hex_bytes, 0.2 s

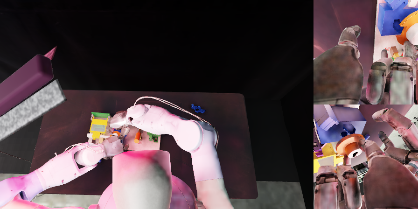R -217 1100 315, -24 91 -35, 80 -2 -60, 30, tips -52 -70 199, -48 -108 200, -28 -74 101, -8 -76 93, 11 -84 84. L -204 1121 249, -7 97 23, 77 -10 63, 65, tips -56 58 198, -55 136 198, -28 79 96, -7 80 91, 12 87 82. Camera 1201, 0 91 41, 100 0 0

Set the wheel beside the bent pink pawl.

8127F57E880C806807FFF8008008008008008008008008008008008008008008008177E980481381280151C800800800800800800800800800800800800800800800
